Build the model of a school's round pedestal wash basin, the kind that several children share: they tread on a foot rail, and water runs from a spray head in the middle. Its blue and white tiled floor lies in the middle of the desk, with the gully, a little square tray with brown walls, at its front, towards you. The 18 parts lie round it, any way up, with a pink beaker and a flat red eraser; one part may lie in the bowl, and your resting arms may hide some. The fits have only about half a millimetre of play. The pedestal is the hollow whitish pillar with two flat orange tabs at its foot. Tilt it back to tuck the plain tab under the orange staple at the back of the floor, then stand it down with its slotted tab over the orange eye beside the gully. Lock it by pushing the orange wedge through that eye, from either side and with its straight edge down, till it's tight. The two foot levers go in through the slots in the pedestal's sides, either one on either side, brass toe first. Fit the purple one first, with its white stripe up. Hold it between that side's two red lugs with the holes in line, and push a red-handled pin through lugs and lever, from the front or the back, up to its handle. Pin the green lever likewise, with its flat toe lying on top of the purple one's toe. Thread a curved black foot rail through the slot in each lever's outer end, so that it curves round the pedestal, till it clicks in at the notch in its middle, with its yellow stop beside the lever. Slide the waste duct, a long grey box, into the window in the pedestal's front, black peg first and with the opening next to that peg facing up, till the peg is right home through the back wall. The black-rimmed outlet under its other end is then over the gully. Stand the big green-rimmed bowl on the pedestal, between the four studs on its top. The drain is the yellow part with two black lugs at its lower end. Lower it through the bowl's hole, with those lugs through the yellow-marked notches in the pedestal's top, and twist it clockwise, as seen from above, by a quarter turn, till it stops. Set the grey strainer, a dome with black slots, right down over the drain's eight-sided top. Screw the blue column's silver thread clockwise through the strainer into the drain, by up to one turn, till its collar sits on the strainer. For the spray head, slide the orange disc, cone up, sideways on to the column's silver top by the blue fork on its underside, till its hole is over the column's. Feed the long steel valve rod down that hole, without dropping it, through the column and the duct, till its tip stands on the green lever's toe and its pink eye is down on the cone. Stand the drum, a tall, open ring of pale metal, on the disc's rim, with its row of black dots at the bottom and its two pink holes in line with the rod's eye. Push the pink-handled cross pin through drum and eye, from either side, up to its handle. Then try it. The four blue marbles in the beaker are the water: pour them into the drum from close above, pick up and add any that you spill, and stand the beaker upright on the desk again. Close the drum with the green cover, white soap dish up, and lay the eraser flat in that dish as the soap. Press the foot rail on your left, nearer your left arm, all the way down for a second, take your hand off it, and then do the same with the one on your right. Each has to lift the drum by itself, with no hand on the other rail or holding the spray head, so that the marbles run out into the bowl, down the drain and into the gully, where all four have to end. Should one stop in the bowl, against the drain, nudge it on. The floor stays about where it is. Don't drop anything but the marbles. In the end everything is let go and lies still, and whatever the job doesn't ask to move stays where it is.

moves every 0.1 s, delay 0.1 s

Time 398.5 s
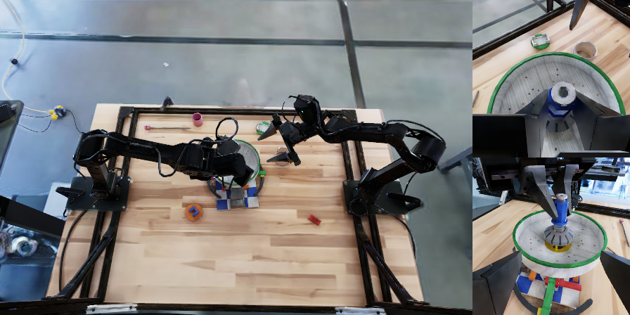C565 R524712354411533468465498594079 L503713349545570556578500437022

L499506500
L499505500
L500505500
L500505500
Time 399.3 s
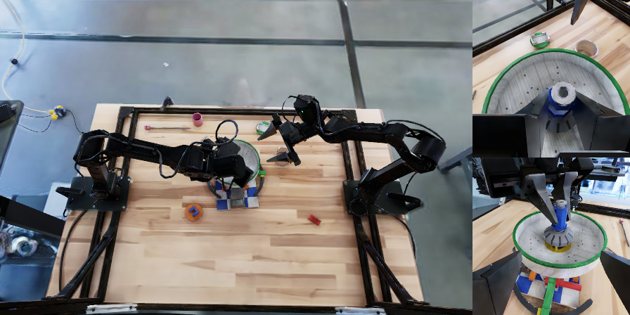C565 R524712354411533468465498594079 L504715349545569556578500438022

hold
hold
hold
hold
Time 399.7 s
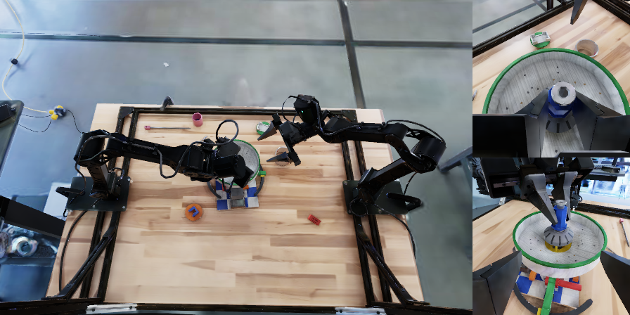C565 R524712354411533468465498594079 L504715349545570556578500438022

L500500500500508499490
L500501499500515499490
L500501499501519500490
L500501499501519501490
L500502499501519500490
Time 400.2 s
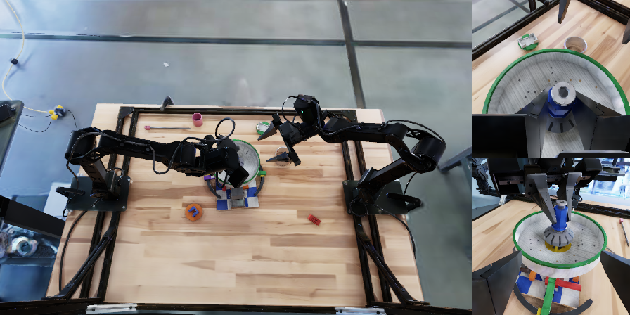C565 R524712354411533468465498594079 L504715349557569545562500421022

L501501498501520500490
L500501499501520500490
L500501499500519501490
L500501498500519500490
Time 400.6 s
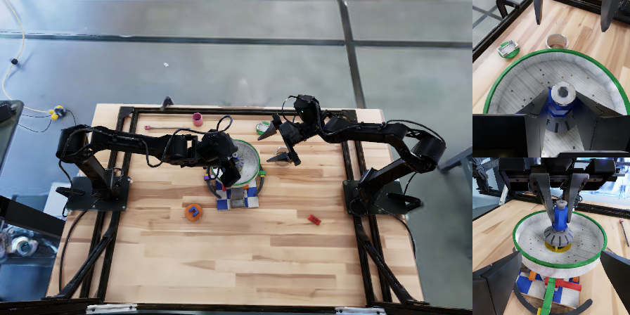C565 R524712354411533468465498594079 L504715348567569528538500408022

L500501498501519500490
L500501499501520500490
L500501498501520501490
L500501498501520500490
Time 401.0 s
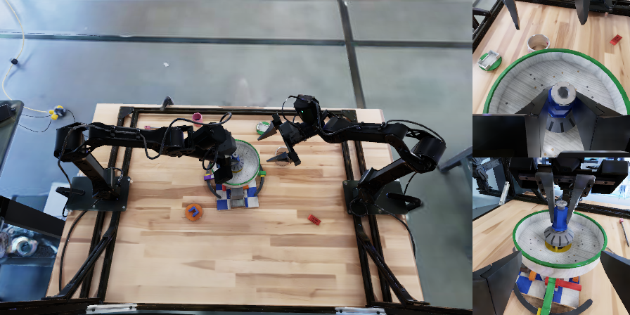C565 R524712354411533468465498594079 L504715348572569509512500401022

L500501499500519500490
L500501499500519500490
L500501498500519501490
L500501498501520501490
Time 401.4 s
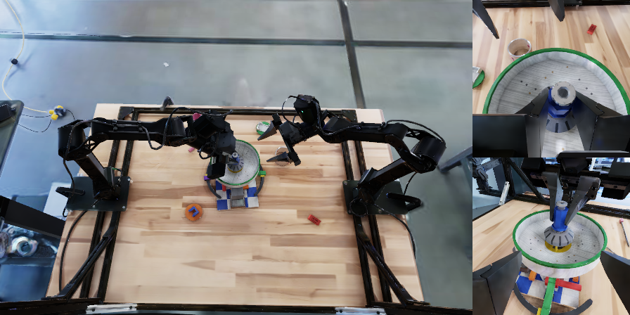C565 R524712354411533468465498594079 L504715347572569490485501401022

L500501498501520500490
L499501499501519500490
L499501500501519500490
L500499499500519500490
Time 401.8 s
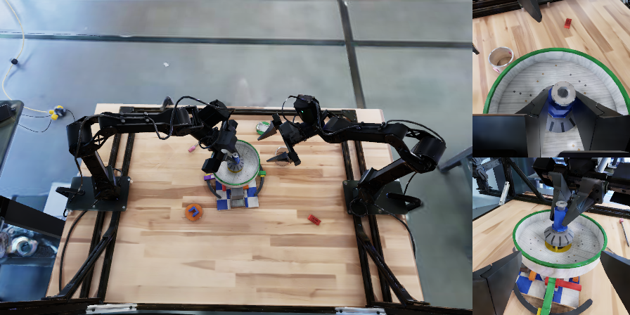C565 R524712354411533468465498594079 L504715346566569472459501409022

L499500498500519500490
L499500499501519500490
L499501499501519500490
L499501499500519500490
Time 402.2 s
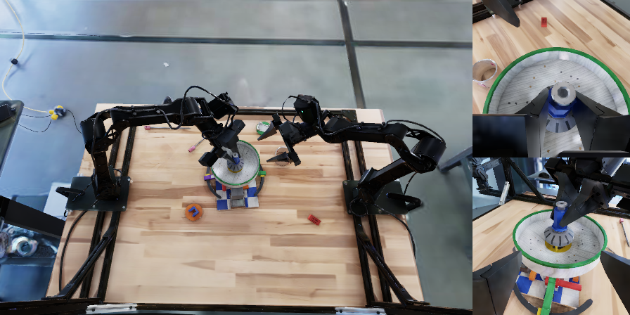C565 R524712354411533468465498594079 L503716346556570455437501423022

L499501499500519501490
L499500499501520500490
L499501499501520500490
L499500499500519500490
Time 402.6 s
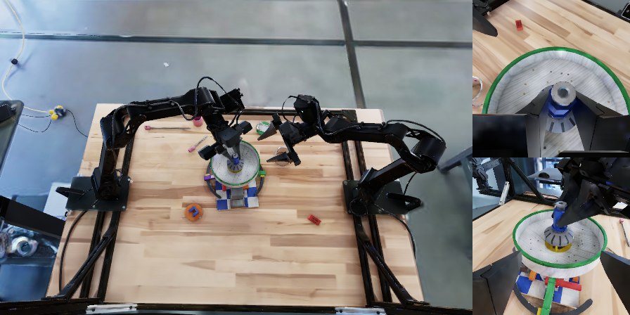C565 R524712354411533468465498594079 L503716345542570442418502443022

L499500499500519500490
L499501500501512501490
L500501500501504501490
hold
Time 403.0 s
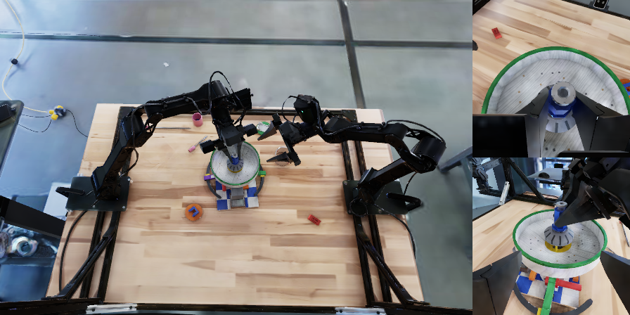C565 R524712354411533468465498594079 L502716345531570436409501458022

hold
hold
hold
L499501499500500500517
L499501500500500500517
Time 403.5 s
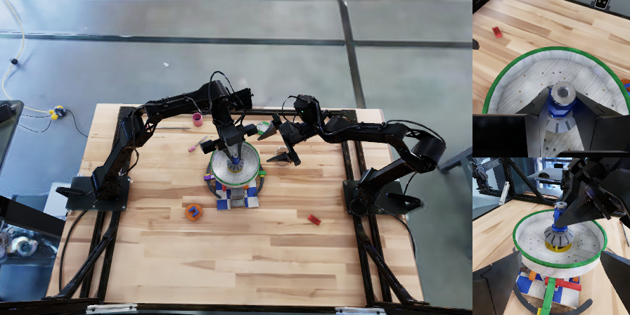C565 R524712354411533468465498594079 L502716345531570436410501457023

L500501500500500500515
hold
hold
hold
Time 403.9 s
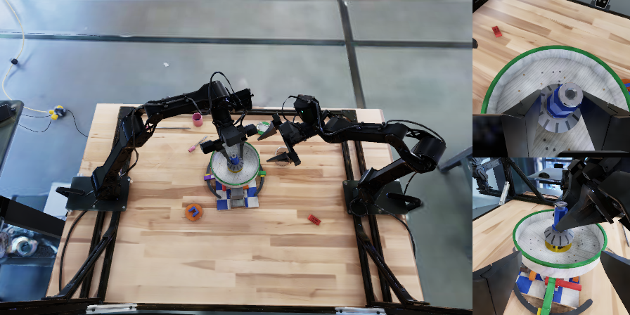C565 R524712354411533468465498594079 L502716345531570436410501457037

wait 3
L500500500499496500500
L500500501499492500500
L501500500500486500500
L501500500500482500500
L501501501500480500500
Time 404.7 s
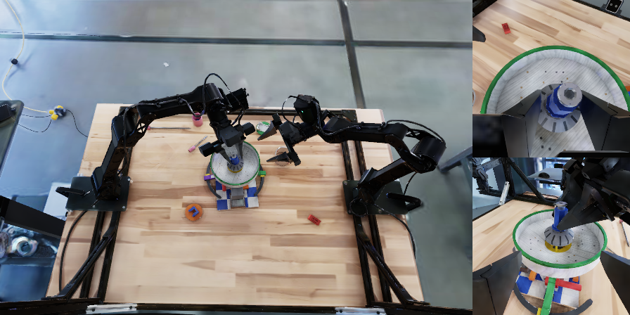C565 R524712354411533468465498594079 L503716346542570442418501442037

L501500501499480500500
L501500501499480500500
L501501501500479500500
L500501501500479500500
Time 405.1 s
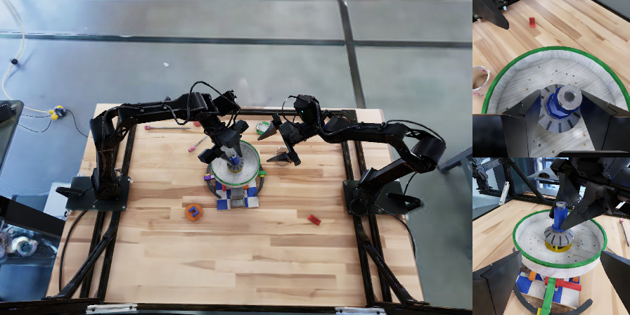C565 R524712354411533468465498594079 L503716346556570456438501422037

L500500502500480500500
L501500501499480500500
L501500501499479500500
L501501502500479500500
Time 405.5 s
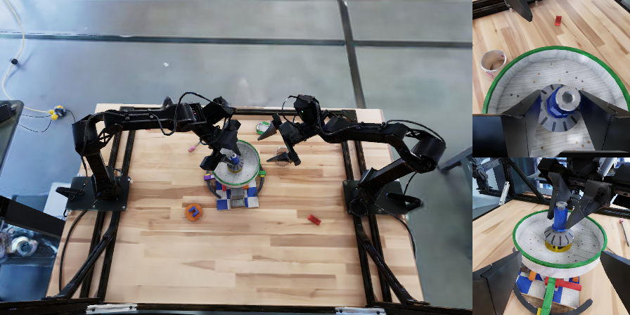C565 R524712354411533468465498594079 L504716346567570474463501407037

L500500502500480500500
L500500502499480499500
L500499501499479499500
L500500501500479500500
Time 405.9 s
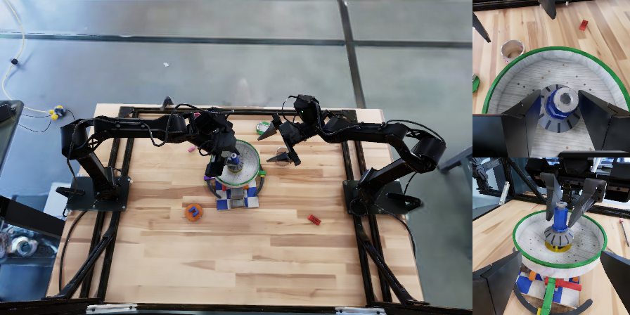C565 R524712354411533468465498594079 L504716347572569493490501401037

L500500501499479500500
L500500502499480500500
L500501502499480500500
L499500502500479500500
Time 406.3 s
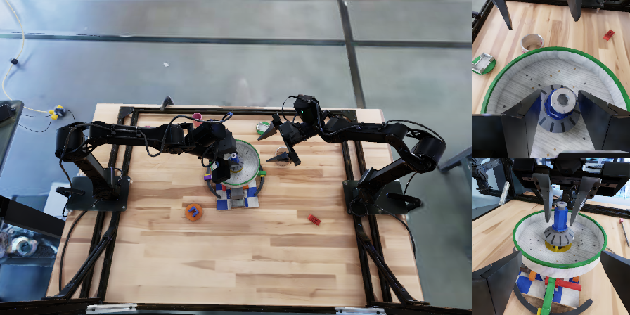C565 R524712354411533468465498594079 L504716347571570513518501402037

L499500502500479500500
L500500501500479500500
L500499502500479500500
L499499501499480500500
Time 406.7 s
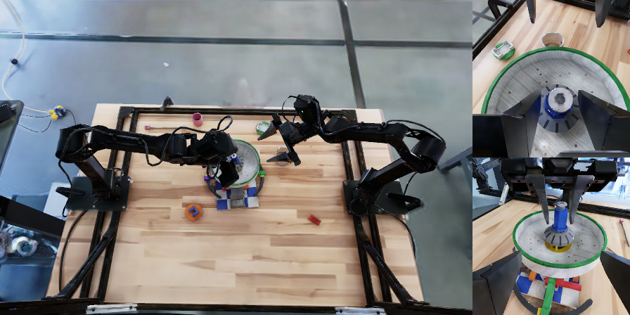C565 R524712354411533468465498594079 L504716348564569533545501411037

L499500502499480500500
L499500502499479500500
L499500501500479500500
L499499501500480500500
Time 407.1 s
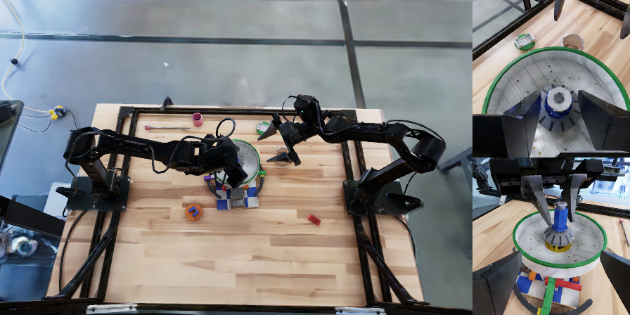C565 R524712354411533468465498594079 L503716349552570550569501427037

L499500500499480500500
L500499500499480499500
L499500501500479500500
L499500500500479500500
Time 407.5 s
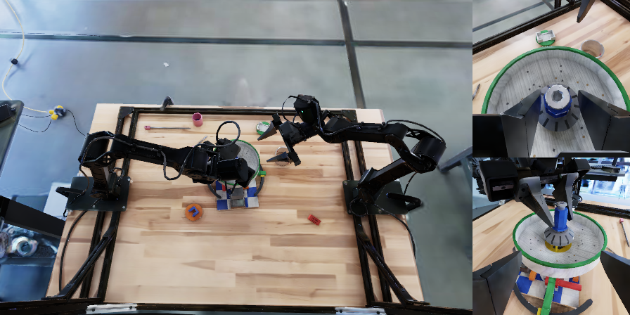C565 R524712354411533468465498594079 L503716349536570562586500449037

L499499501500480500500
L499499501500488500463
L500499501500496499463
L501499501500500500475
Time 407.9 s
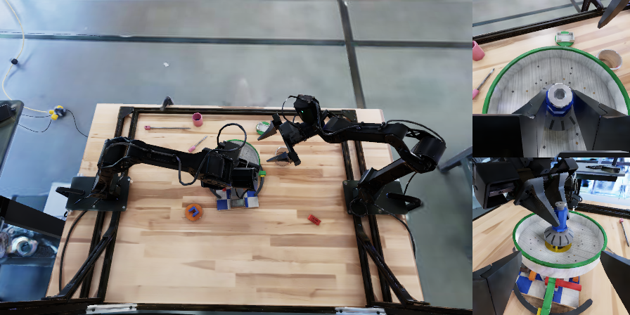C565 R524712354411533468465498594079 L503716349524570567594500466022

L500501500500500500479
L500500500500500500479
L500500500500500500479
hold
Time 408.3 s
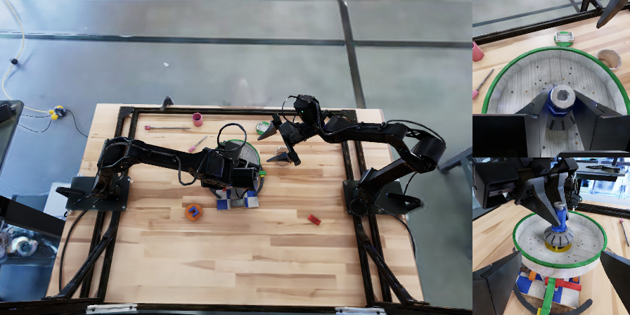C565 R524712354411533468465498594079 L503716349525570567594500465022

hold
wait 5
L501501500497507502490
L502501500493514503490
L501503500495519503490
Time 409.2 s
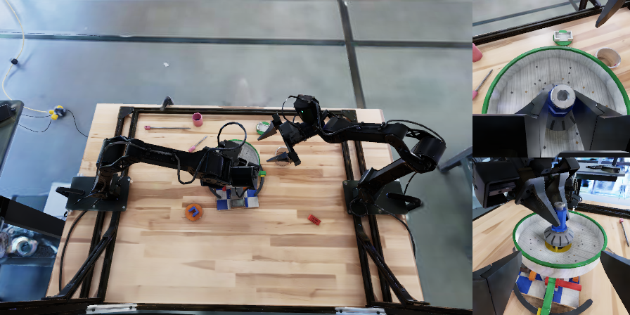C565 R524712354411533468465498594079 L503716350528573562590501457022

L501502499499520501490
L500502499501521501490
L500502498500521501490
L501502498501520500490
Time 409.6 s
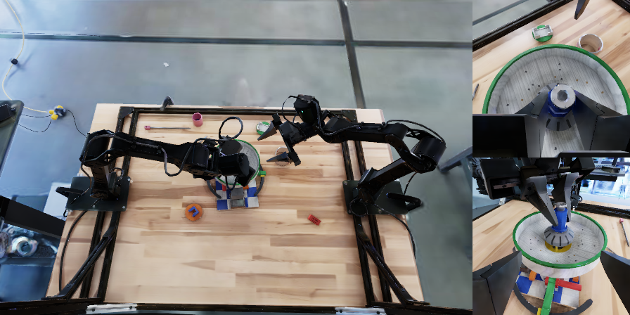C565 R524712354411533468465498594079 L504716349544574551575501434022

L500502498501520501490
L500502499501520501490
L501502499500520500490
L501501498500521500490
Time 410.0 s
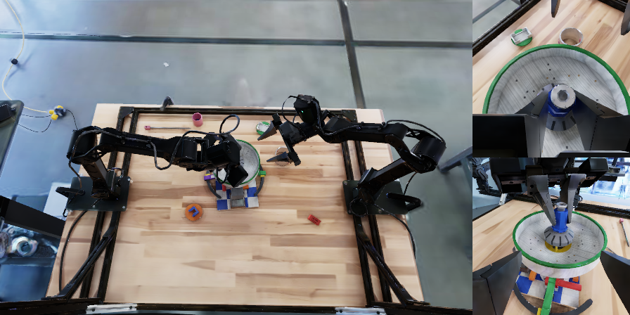C565 R524712354411533468465498594079 L504716349556574538555501416022

L500502498501521501490
L500502499501520501490
L500501498501520500490
L500501497500520500490
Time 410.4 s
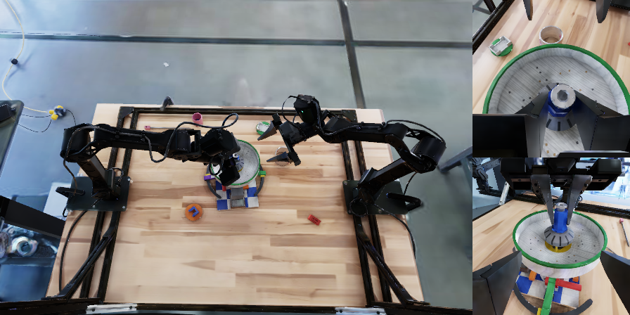C565 R524712354411533468465498594079 L504716348564574521529502404022

L500502498500520500490
L500501499501520500490
L499502497501521501490
L500501498501521501490
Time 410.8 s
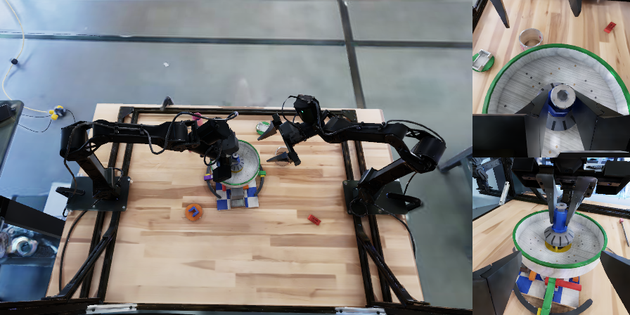C565 R524712354411533468465498594079 L504716347567574503502502400022

L500500499500520500490
L500501498500520500490
L499502498500520500490
L499501498501520500490
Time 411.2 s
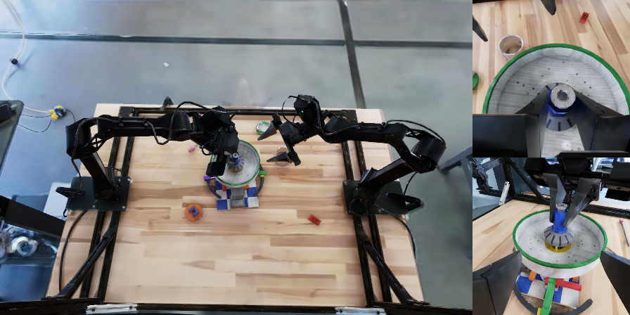C565 R524712354411533468465498594079 L504716347565574484474502403022

L499501498501520500490
L499502498501520501490
L499502498500520501490
L499502499500520501490
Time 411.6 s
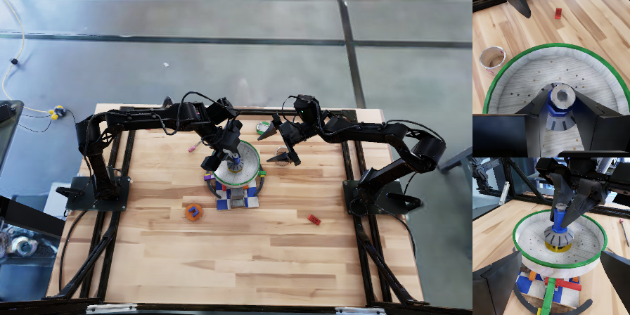C565 R524712354411533468465498594079 L504716346558574467449502414022

L499501499500520500490
L499501499501520500490
L499501498501520500490
L499501498501520501490
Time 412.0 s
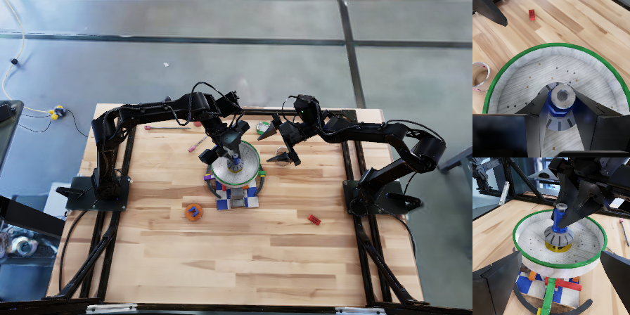C565 R524712354411533468465498594079 L503716346547575453427502432022

L499501499500520501490
L499501499500520500490
L499501499500520500490
L499501500500512500490
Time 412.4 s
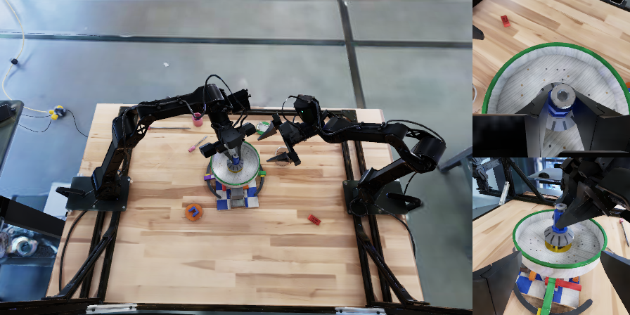C565 R524712354411533468465498594079 L503716345531574441411501454022

L499501500501505500490
hold
hold
hold
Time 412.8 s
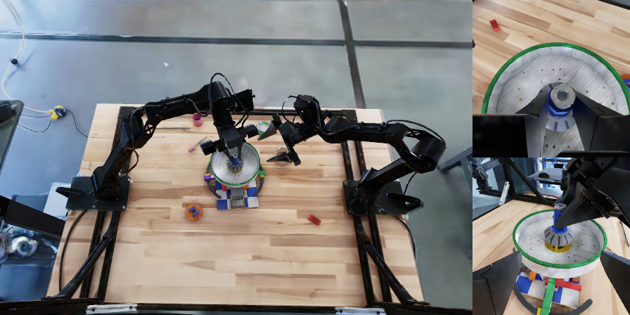C565 R524712354411533468465498594079 L502716345529575440409501458022

hold
L500501500500500500517
L500500500500500500517
L500501500500500500515
hold
